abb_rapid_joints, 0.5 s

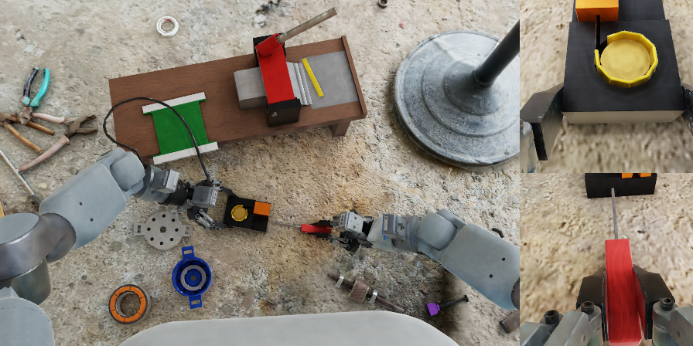R joints -43 49 -44 54 26 31 -32, 324 -126 16, 19 80 -57, 97 -23 0, 18. L joints 24 -67 58 -34 -23 -34 50, 374 54 16, -16 -74 -65, -97 23 -2, 70. Camera 104 7 1197, 29 -2 -96, -5 -100 0
T_ROB_R: MoveAbsJ [-43.0,49.2,-43.9,54.0,26.2,30.6,-31.8], vmax, fine, tool0;
T_ROB_R: g_MoveTo 17.9;
T_ROB_L: MoveAbsJ [23.8,-66.7,57.8,-34.0,-23.3,-33.7,50.0], vmax, fine, tool0;
T_ROB_L: g_MoveTo 70.2;

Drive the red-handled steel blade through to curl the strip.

T_ROB_R: MoveAbsJ [-43.7,49.2,-44.1,53.9,25.8,31.1,-31.1], vmax, fine, tool0;
T_ROB_R: g_MoveTo 0.0;
T_ROB_L: MoveAbsJ [24.0,-66.5,58.2,-33.9,-23.0,-33.0,50.0], vmax, fine, tool0;
T_ROB_L: g_MoveTo 28.9;
